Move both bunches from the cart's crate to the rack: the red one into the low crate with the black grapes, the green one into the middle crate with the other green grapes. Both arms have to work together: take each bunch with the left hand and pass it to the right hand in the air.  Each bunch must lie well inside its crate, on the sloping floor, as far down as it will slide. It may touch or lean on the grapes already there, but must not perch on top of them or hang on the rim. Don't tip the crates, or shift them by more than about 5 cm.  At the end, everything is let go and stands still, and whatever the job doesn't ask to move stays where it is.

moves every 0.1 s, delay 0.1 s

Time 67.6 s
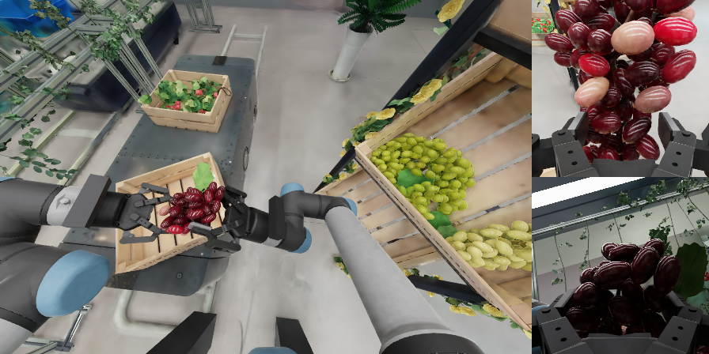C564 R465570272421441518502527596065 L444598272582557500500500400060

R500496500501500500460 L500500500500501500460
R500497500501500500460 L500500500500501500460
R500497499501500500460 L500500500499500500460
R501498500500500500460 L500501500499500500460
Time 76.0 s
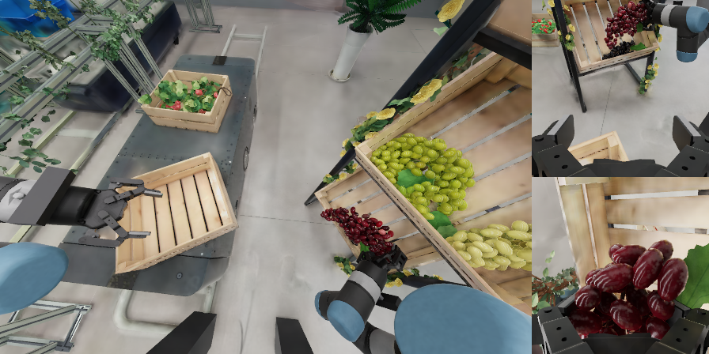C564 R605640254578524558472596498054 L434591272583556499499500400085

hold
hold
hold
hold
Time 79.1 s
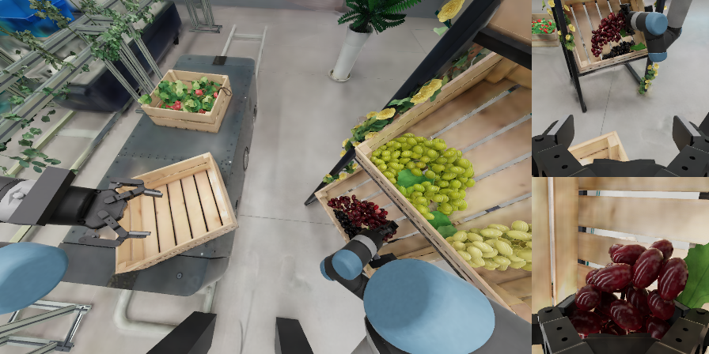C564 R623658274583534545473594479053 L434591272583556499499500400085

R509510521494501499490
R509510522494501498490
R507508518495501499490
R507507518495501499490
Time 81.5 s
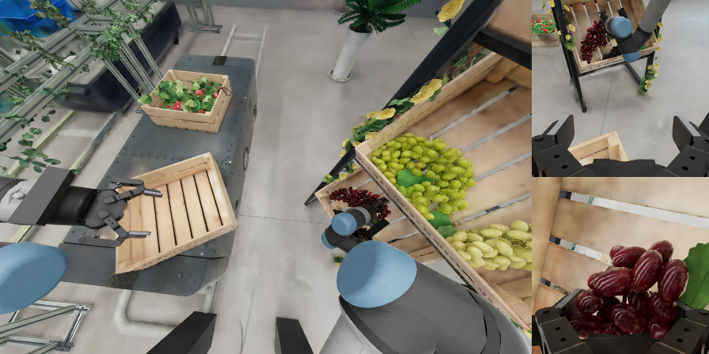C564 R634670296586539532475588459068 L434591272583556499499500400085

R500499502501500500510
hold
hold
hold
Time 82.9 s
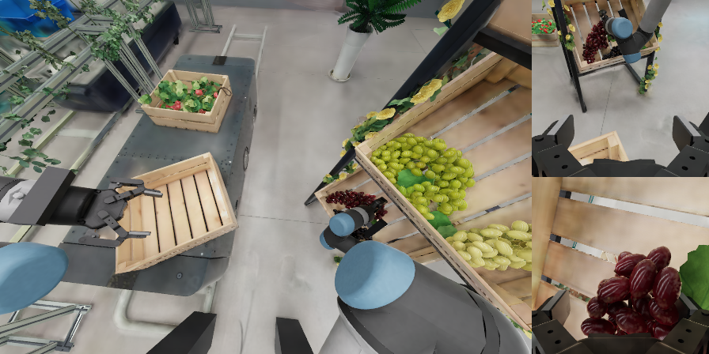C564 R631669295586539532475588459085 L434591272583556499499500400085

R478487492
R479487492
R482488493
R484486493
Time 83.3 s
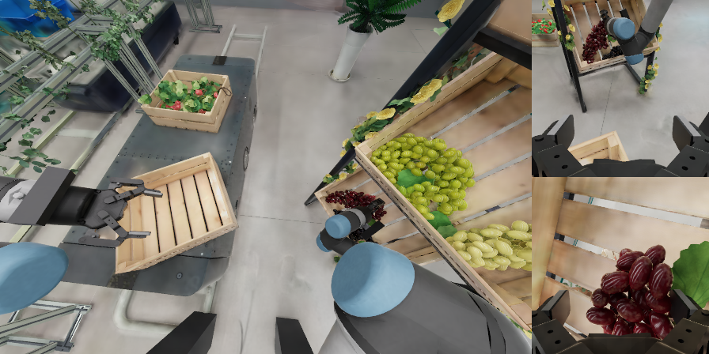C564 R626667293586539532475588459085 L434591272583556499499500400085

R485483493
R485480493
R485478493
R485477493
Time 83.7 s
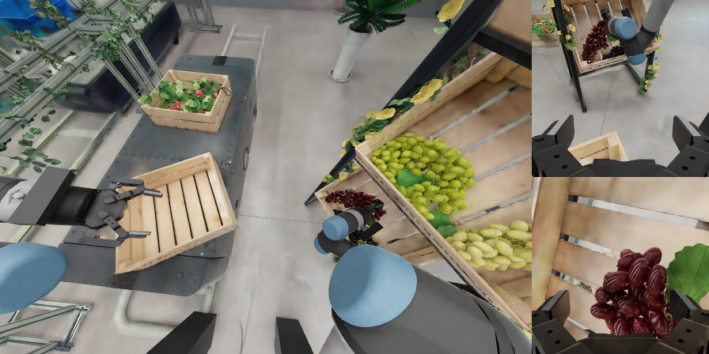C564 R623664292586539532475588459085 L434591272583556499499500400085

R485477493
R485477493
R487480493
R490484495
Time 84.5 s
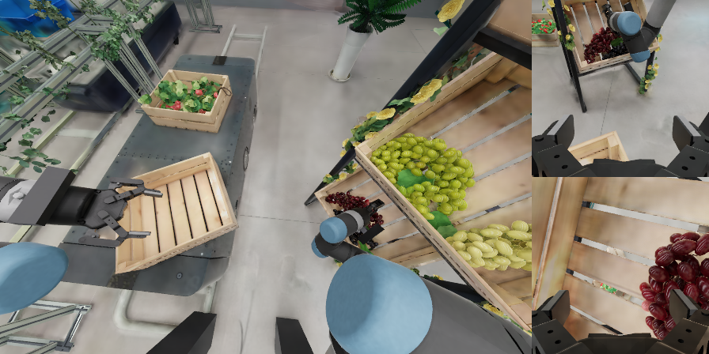C564 R618657289586539532475588460085 L434591272583556499499500400085

R499496499
R499497499
R499498499
hold
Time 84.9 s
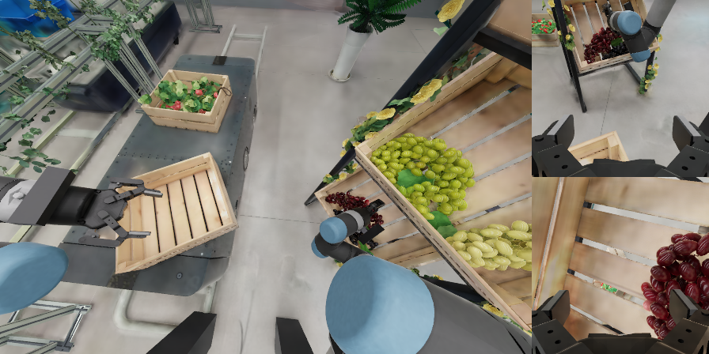C564 R617656289586539532475588460085 L434591272583556499499500400085

hold
hold
hold
hold
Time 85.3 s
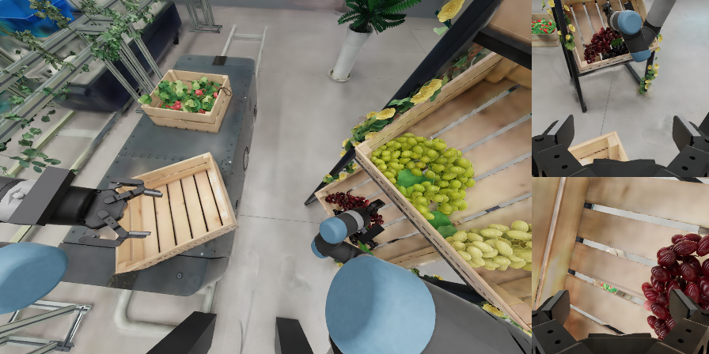C564 R617656289586539532475588459085 L434591272583556499499500400085

hold
hold
hold
hold
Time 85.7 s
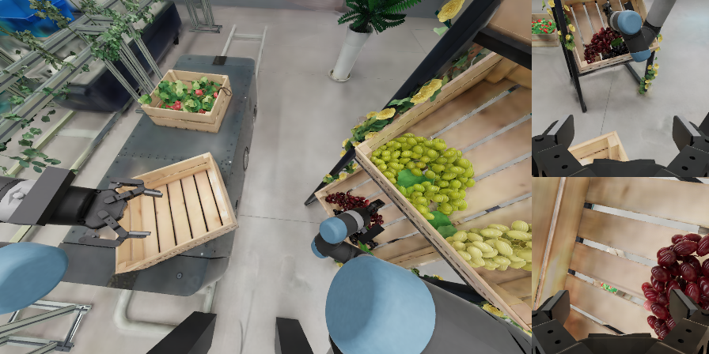C564 R617656289586539532475588459085 L434591272583556499499500400085

hold
hold
hold
hold
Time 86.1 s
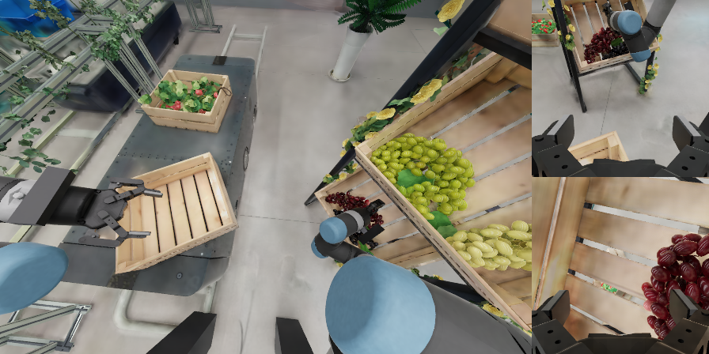C564 R617656289586539532475588459085 L434591272583556499499500400085

done
